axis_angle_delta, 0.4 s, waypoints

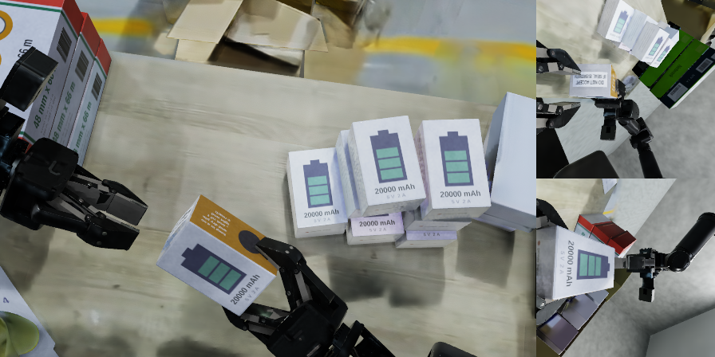R 262 52 203, 54 84 7, 63 -46 63, 73. L 279 178 259, -20 -91 -36, -75 -9 65, 38. Camera 156 5 899, 29 5 -95, 17 -99 0

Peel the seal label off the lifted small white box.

right position: -0.3 0.5 1.3; rotation: -0.15 -0.75 0.64 4.6; gripper: 5.6
left position: 0.5 -0.9 0.3; rotation: -0.47 0.34 -0.81 3.1; gripper: 3.7
